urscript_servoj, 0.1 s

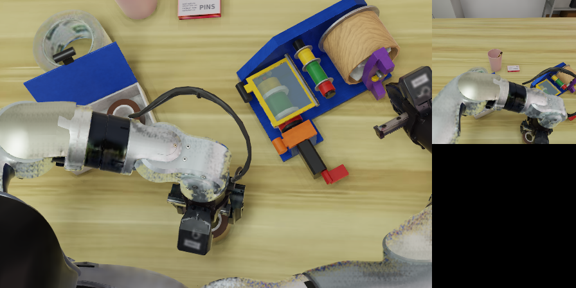R joints -38 -67 80 49 88 -23 46, 330 -305 81, 74 43 -52, -50 86 0, 0. L joints -87 1 -98 15 3 -8 -73, 164 -65 57, -11 11 -99, -16 -98 -9, 58. Camera 1 -204 877, 30 15 -94, 6 -99 -14
servoj([-0.6637, -1.1780, 1.4012, 0.8580, 1.5424, -0.4001, 0.8094]) # right
rq_move(255) # right
servoj([-1.5099, 0.0259, -1.7167, 0.2557, 0.0583, -0.1464, -1.2695]) # left
rq_move(79) # left

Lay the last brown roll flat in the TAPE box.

servoj([-1.4891, 0.0014, -1.7455, 0.2888, 0.0706, -0.1488, -1.2494]) # left
rq_move(43) # left
